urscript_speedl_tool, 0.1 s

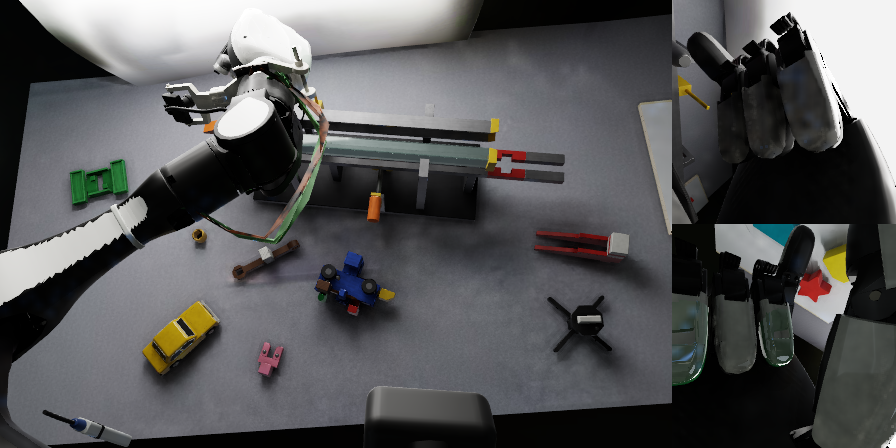R 532 713 211, -31 94 -15, -45 -29 -85, 30, tips 48 101 69, 50 47 74, 23 76 8, 36 74 -7, 49 74 -22. L -172 642 353, -3 100 0, 14 1 99, 22, tips 27 -104 63, 26 -55 65, 13 -81 2, 28 -79 -10, 44 -78 -23. Camera 852, -10 95 29, 99 11 0

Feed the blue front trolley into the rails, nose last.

speedl(in_tool([0.000, 0.000, 0.000, 0.00, 0.00, 0.00]), a=5) # right
rq_move(160) # right
set_thumb([0.000, 0.000, 0.000]) # right
set_index([0.000, 0.000, 0.000]) # right
set_middle([0.000, 0.000, 0.000]) # right
set_ring([0.000, 0.000, 0.000]) # right
set_little([0.000, 0.000, 0.000]) # right
speedl(in_tool([-0.007, -0.003, -0.133, 0.04, 0.00, 0.00]), a=5) # left
rq_move(180) # left
set_thumb([0.000, 0.000, 0.000]) # left
set_index([0.000, 0.000, 0.000]) # left
set_middle([0.000, 0.000, 0.000]) # left
set_ring([0.000, 0.000, 0.000]) # left
set_little([0.000, 0.000, 0.000]) # left
